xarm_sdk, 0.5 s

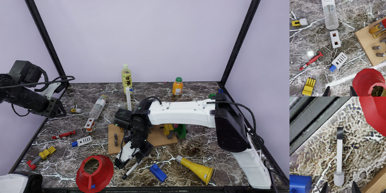R 131 36 61, -19 16 -97, 68 73 -1, 30. L 238 332 222, 42 -23 -88, -30 -95 10, 26. Camera -171 -6 653, 76 1 -65, 0 -100 -1
right.set_servo_cartesian([130.8, 35.7, 61.1, -179.1, -14.2, 137.1])
right.set_gripper_position(268)
left.set_servo_cartesian([237.8, 331.8, 221.6, 173.4, -27.6, -14.5])
left.set_gripper_position(231)

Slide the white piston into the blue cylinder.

right.set_servo_cartesian([126.9, 37.1, 46.6, -178.4, -13.7, 137.3])
right.set_gripper_position(276)
left.set_servo_cartesian([237.7, 331.7, 221.7, 173.5, -27.6, -14.4])
left.set_gripper_position(227)
